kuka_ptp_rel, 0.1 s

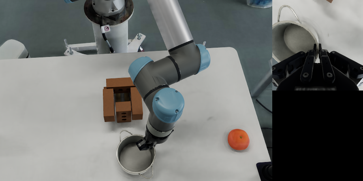R joints 140 -126 -81 -62 86 -184, 565 440 67, 7 -6 -100, -82 57 -9, 9. Camera 842 485 973, -43 -17 -88, -40 92 2

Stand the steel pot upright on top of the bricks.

PTP_REL {A1 0.00, A2 0.20, A3 0.24, A4 -0.44, A5 0.00, A6 0.00}
GRIP(0.0)
